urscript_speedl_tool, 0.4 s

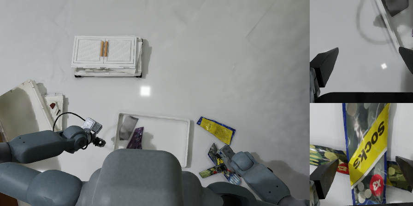R 353 1487 135, -6 100 8, 81 0 59, 82. L -290 1366 250, 10 98 17, 86 1 -51, 83. Camera 1518, 0 95 30, 100 0 0

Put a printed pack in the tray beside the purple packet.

speedl(in_tool([0.002, -0.002, 0.004, 0.02, 0.01, 0.00]), a=5) # right
rq_move(145) # right
speedl(in_tool([0.000, 0.000, 0.000, 0.00, 0.00, 0.00]), a=5) # left
rq_move(44) # left
